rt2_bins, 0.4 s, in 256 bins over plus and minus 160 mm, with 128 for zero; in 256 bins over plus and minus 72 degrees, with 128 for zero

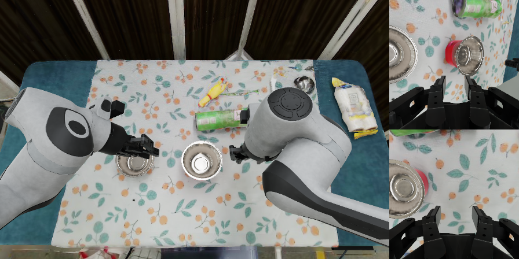R 414 -156 160, 0 1 -100, 5 -100 -1, 48. L 406 127 194, 2 -60 -80, 5 -80 60, 30. Camera 199 -12 850, 40 2 -92, 6 -100 0

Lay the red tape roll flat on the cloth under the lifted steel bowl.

0 128 128 128 128 128 128 112 128 128 128 128 128 128 164
